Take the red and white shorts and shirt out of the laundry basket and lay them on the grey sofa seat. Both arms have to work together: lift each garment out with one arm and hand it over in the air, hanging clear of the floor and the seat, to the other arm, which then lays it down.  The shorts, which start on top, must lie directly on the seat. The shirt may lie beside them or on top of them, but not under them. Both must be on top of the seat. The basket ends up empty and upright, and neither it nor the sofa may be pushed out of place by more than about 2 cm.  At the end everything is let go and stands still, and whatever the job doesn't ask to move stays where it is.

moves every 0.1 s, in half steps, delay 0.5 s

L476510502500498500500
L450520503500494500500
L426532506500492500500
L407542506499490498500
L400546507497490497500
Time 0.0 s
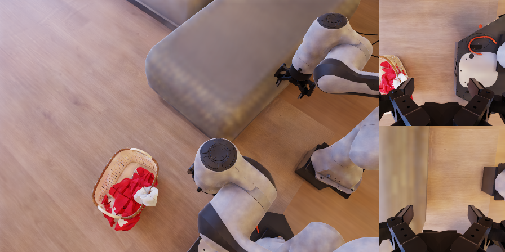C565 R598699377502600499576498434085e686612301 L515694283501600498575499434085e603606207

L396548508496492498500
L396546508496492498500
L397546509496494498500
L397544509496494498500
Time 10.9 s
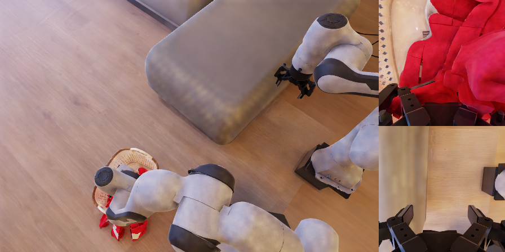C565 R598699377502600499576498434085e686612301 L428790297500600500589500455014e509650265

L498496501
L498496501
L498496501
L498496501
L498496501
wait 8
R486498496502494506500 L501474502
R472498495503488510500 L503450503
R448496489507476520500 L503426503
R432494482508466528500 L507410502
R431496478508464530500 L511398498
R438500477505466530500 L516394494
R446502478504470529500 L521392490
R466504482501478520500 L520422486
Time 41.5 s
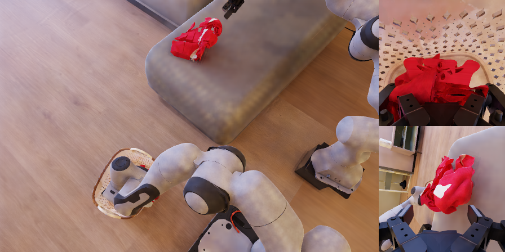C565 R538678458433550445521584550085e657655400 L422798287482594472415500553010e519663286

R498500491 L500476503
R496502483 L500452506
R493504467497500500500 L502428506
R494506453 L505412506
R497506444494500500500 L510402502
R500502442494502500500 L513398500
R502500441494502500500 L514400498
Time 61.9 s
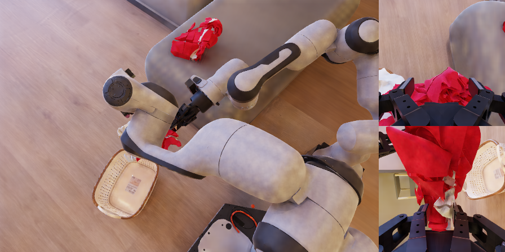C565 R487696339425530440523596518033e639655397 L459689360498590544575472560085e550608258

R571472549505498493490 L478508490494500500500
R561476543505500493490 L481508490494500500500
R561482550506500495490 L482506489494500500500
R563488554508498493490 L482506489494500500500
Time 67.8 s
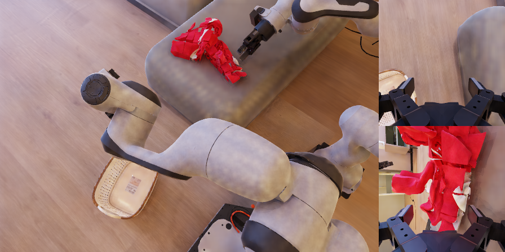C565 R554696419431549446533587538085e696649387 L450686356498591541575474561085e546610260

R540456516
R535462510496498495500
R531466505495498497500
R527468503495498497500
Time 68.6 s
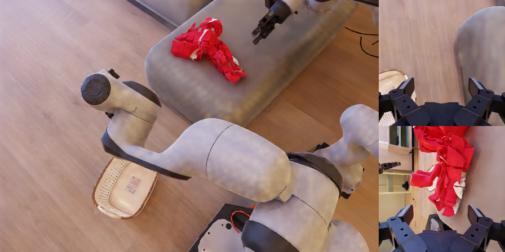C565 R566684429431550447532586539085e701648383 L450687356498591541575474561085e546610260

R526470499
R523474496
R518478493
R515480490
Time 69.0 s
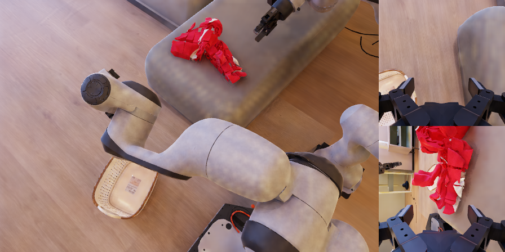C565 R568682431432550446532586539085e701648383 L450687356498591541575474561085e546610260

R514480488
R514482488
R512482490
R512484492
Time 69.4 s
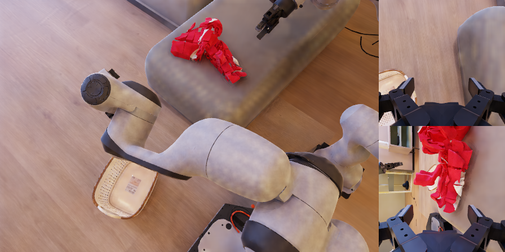C565 R570680432432550447532586539085e701648383 L450687356498591541575474561085e546610260

R509488495
R505492496
hold
hold
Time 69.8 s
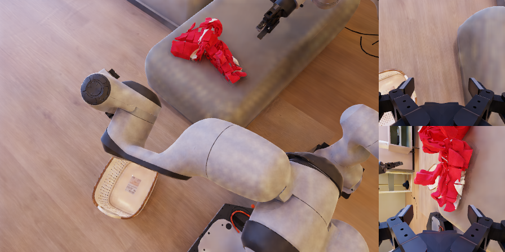C565 R570679431432550446533586539085e701648383 L450687356498591541575474561085e546610260

hold
hold
R497504500
R497504500
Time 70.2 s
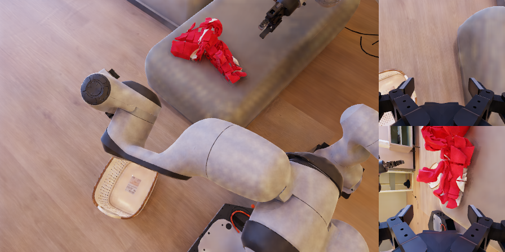C565 R572677431433549445533587537085e702647382 L450687356498591541575474561085e546610260

R497504500
R497504500
R497504500
R497504500
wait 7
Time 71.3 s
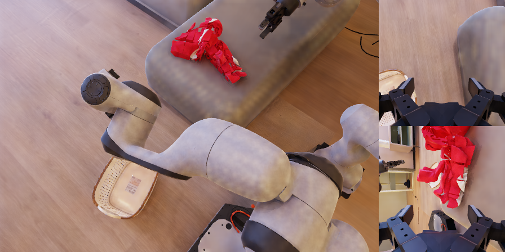C565 R571678430433549445533587537085e701647382 L450687356498591541575474561085e546610260

hold
hold
hold
hold
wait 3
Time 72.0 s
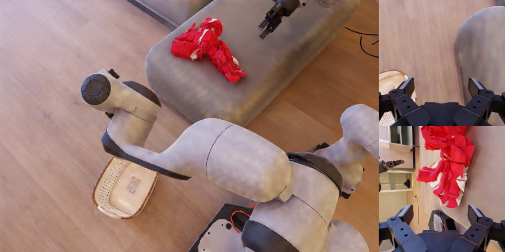C565 R571678430433549445533587537085e701647382 L450687356498591541575474561085e546610260

hold
hold
hold
hold
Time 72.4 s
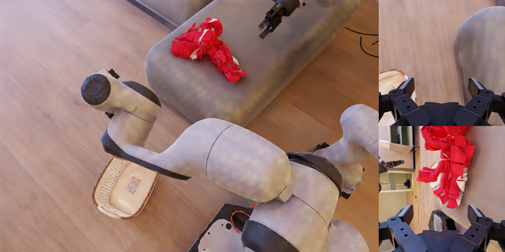C565 R571678430433549445533587537085e701647382 L450687356498591541575474561085e546610260

done
